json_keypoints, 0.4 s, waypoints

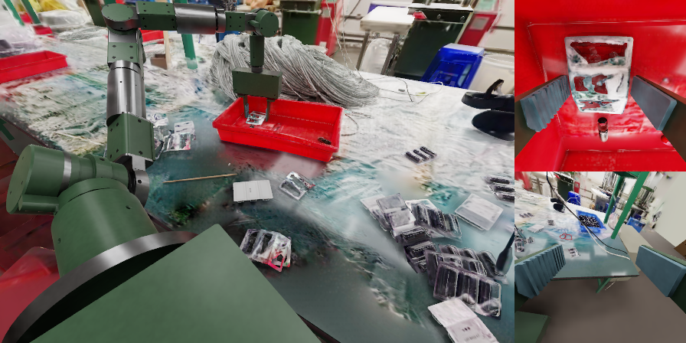R 263 -473 322, 93 -2 -37, 10 -95 29, 86. L 592 596 24, 0 0 -100, 50 -87 0, 72. Base. Head 49 41. Camera 118 43 399, 49 57 -66, 76 -65 0
{"right": {"points": [152.1, -470.8, 366.6, 258.3, -422.8, 306.5, 268.5, -523.5, 337.1]}, "left": {"points": [591.2, 596.0, 144.1, 614.7, 556.3, 24.1, 568.6, 636.2, 24.1]}, "base": [0.0, 0.0, 0.000], "head": [0.853, 0.722]}

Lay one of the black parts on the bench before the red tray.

{"right": {"points": [152.3, -470.8, 366.7, 258.4, -422.8, 306.5, 268.6, -523.4, 336.9]}, "left": {"points": [562.6, 576.0, 186.4, 585.8, 539.6, 66.1, 538.1, 614.0, 66.8]}}
